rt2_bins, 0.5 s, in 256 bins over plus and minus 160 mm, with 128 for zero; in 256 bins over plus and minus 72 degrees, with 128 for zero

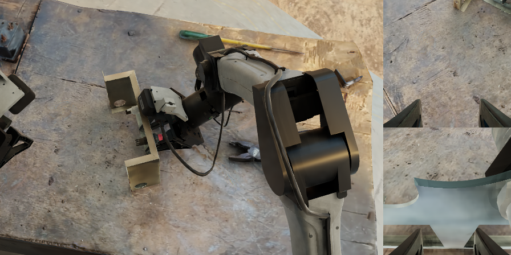R 364 21 24, -26 79 -55, 96 29 -4, 44. L 322 231 128, 42 -35 -84, -67 -75 -2, 49. Camera 7 -12 759, 46 -6 -89, -2 -100 5

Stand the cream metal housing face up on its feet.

0 128 128 128 128 128 128 138 95 171 156 151 129 156 126
